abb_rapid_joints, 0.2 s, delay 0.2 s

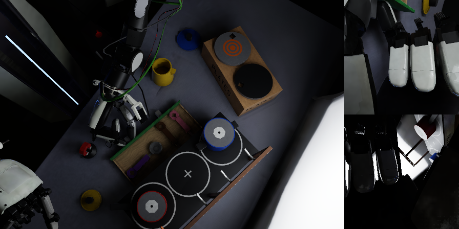R joints -52 -22 8 58 73 -142, 319 -283 200, 33 6 -94, -93 -14 -34, 95, tips 39 131 71, 42 6 78, 22 74 7, 36 73 -8, 46 74 -26. L joints 48 -77 51 36 -21 125, 343 -23 23, 34 -7 -94, -23 -97 -1, 13, tips 47 -87 63, 46 -47 67, 24 -71 8, 36 -69 -6, 50 -67 -21. Camera 542 -80 833, -16 23 -96, 82 58 0
T_ROB_R: MoveAbsJ [-52.3,-22.3,7.6,57.8,72.6,-142.1], vmax, fine, tool0;
T_ROB_R: g_MoveTo 95.0;
T_ROB_R: Set_thumb [38.8,131.5,71.2];
T_ROB_R: Set_index [41.7,6.3,78.4];
T_ROB_R: Set_middle [22.2,74.5,7.1];
T_ROB_R: Set_ring [35.8,73.3,-8.1];
T_ROB_R: Set_little [45.6,73.8,-25.6];
T_ROB_L: MoveAbsJ [48.4,-76.5,51.4,35.5,-21.4,125.1], vmax, fine, tool0;
T_ROB_L: g_MoveTo 13.0;
T_ROB_L: Set_thumb [46.8,-87.4,63.2];
T_ROB_L: Set_index [46.2,-47.4,66.8];
T_ROB_L: Set_middle [23.8,-70.9,7.8];
T_ROB_L: Set_ring [36.4,-69.4,-6.1];
T_ROB_L: Set_little [49.8,-66.7,-20.9];

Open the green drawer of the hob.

T_ROB_L: MoveAbsJ [49.8,-74.0,46.3,33.8,-19.8,124.0], vmax, fine, tool0;
T_ROB_L: g_MoveTo 35.8;
T_ROB_L: Set_thumb [46.7,-87.5,63.1];
T_ROB_L: Set_index [46.1,-47.9,66.6];
